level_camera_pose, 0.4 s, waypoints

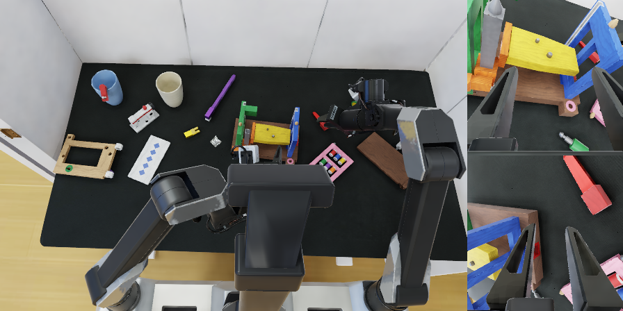R 262 898 487, -51 78 37, 78 60 -20, 30. L 80 842 372, 27 30 92, 91 -39 -14, 69. Camera 968, -1 92 39, 100 1 0
R565725372449578537578560480030 L520711343527530592591461486069

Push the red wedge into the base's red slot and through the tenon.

R571725369458578547591537520031 L520710343527530592591461486070
